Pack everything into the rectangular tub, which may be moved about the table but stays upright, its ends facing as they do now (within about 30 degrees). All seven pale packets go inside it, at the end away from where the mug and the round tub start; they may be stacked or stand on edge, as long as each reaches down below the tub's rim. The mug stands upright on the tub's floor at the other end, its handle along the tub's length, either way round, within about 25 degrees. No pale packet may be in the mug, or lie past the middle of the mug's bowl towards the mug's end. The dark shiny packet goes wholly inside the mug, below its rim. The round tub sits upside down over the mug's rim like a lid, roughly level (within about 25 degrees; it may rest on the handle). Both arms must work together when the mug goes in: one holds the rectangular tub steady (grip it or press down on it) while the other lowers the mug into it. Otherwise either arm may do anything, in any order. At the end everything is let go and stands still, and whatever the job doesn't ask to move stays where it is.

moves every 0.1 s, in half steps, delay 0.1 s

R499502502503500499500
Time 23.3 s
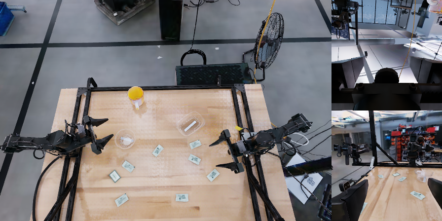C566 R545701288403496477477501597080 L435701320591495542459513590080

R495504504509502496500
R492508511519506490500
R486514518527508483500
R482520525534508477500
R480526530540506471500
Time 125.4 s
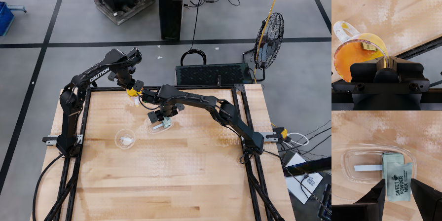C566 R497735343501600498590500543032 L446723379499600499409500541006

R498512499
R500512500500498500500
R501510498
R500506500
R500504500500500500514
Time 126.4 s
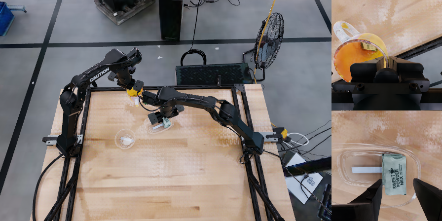C566 R497738343501600499590500544041 L446723379499600499409500541006

hold
R500494500
R500488500
R500480500500500500512
R500476500500500500512
R500486500500500500507
R500494500
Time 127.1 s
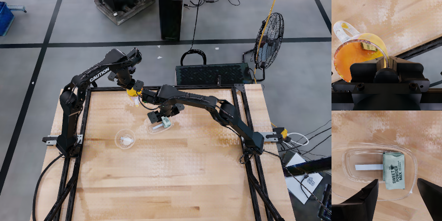C566 R497733343500600499590500544052 L446723379499600499409500541006

hold
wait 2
R500502500498494504500
R498502499495488506500
R496500498492480511500
R497500496490476515500
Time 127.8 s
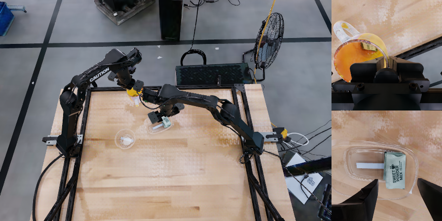C566 R497734342497600495586505550052 L446723379499600499409500541006

R495500497490470519500
R496500495491466522500
R496498495491462527500
R497494494493458530500
R499492493495456536500
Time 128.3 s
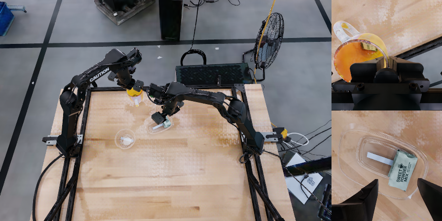C566 R496733341479596483565527572052 L446723379499600499409500541006

R504492493498454538500
R505490491500452538500
R507488490503452542500
R510486489506454544500
R513484489510456546500
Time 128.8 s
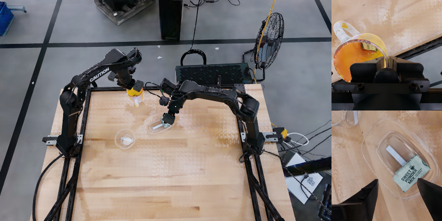C566 R498731339456584470519542589052 L446723379499600499409500541006

R515484490513458545500
R518484487514460541500
R520484488515464540500
R521484486514468537500
R518486487514472534500
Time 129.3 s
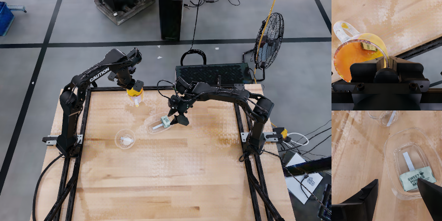C566 R502727336439569461474530592052 L446723379499600499409500541006

R517488489514478530500
R514490491512482524500
R513494493509488518500
R506494497505492512500
R504498497502496505500
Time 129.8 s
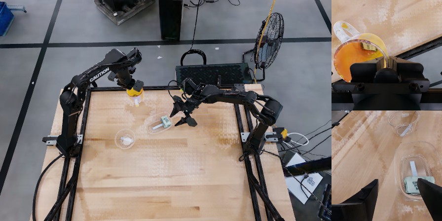C566 R505724334432560457457515589052 L446723379499600499409500541006

hold
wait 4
L501500498
L504500497500498500494
L507500495500494500494
L510498489498488499494
